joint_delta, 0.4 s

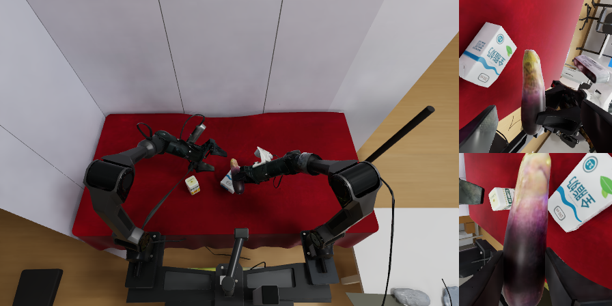R joints 22 92 -36 81 43 -48, 219 -43 146, 4 78 -62, 13 -62 -77, 37. L joints -17 100 -55 -69 57 15, 276 40 184, -3 -82 -57, 24 -56 79, 83. Camera -186 2 1013, 51 -1 -86, -2 -100 0

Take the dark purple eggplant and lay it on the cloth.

R503505495533525464463 L496507494492509510499
